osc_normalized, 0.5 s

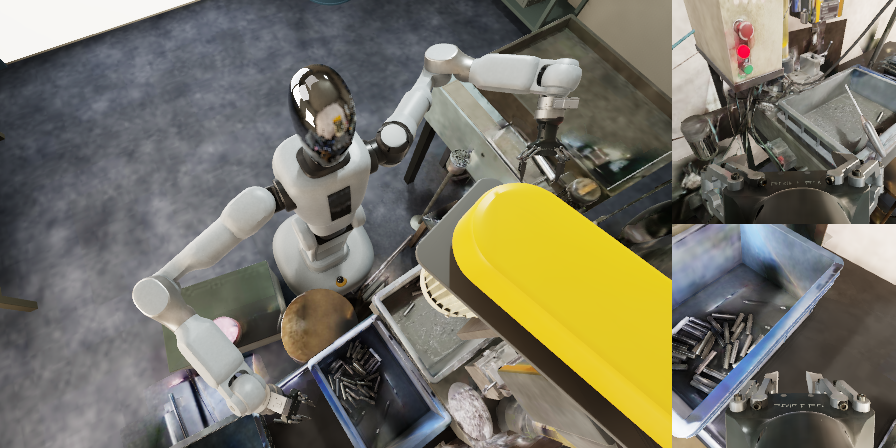R 569 -347 -11, 48 35 -80, 69 -71 11, 34. L 295 582 293, 71 -39 -58, -49 -87 -2, 102. Camera 449 -196 1212, -32 16 -93, 45 89 0

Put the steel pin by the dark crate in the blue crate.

[-0.036, -0.597, -0.338, -0.390, 0.418, 0.193, 0.32, 0.000, 0.000, 0.000, 0.000, 0.000, 0.000, -1.00]
